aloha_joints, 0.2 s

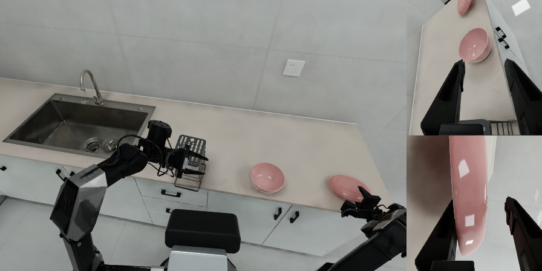R joints -52 133 -52 -56 50 -111, 384 -644 67, 96 -3 -28, 28 -1 96, 41. L joints -33 105 -92 20 -51 68, 296 11 307, 4 -94 -35, -79 19 -59, 40. Camera -94 -4 876, 68 3 -74, 7 -100 2
[-0.584, 1.839, -1.598, 0.347, -0.882, 1.183, 0.42, -0.900, 2.328, -0.913, -0.972, 0.865, -1.931, 0.44]

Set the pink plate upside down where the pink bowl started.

[-0.584, 1.839, -1.598, 0.347, -0.882, 1.183, 0.43, -0.896, 2.283, -0.991, -0.685, 0.812, -2.048, 0.67]
